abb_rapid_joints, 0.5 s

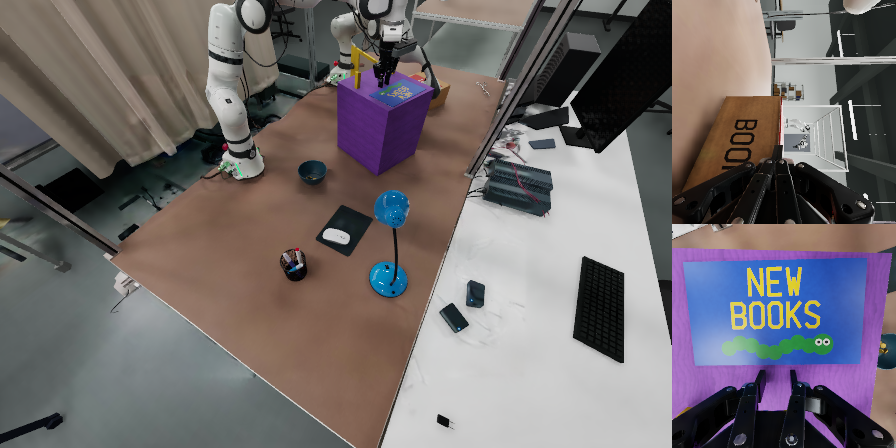R joints 61 21 -21 -82 7 102 59, 479 -62 358, 1 0 -100, -32 -95 -1, 36. L joints -23 66 -9 -71 53 54 116, 494 484 122, -39 92 0, 0 0 100, 0. Camera 856 -1144 861, -29 51 -81, 87 49 -1
T_ROB_R: MoveAbsJ [60.7,20.8,-21.4,-81.8,7.2,102.0,59.1], vmax, fine, tool0;
T_ROB_R: g_MoveTo 36.0;
T_ROB_L: MoveAbsJ [-23.4,65.6,-9.5,-71.5,52.5,53.5,116.1], vmax, fine, tool0;
T_ROB_L: g_MoveTo 0.4;

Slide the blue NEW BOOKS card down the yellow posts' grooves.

T_ROB_R: MoveAbsJ [58.1,23.8,-21.5,-77.5,8.2,100.2,56.9], vmax, fine, tool0;
T_ROB_R: g_MoveTo 36.5;
T_ROB_L: g_MoveTo 0.0;
